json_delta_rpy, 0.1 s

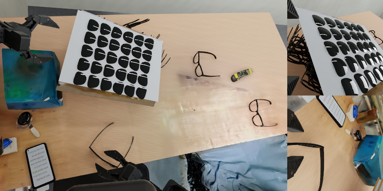R 177 4 44, 46 69 -57, 78 -61 -11, 51. L 608 163 219, 34 -68 -65, -70 28 -66, 108. Camera 161 2 900, 31 -21 -93, -8 -98 19

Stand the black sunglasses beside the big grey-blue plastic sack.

{"right": {"position": {"x": -0.3, "y": -0.4, "z": -0.5}, "grip": 0.46}}
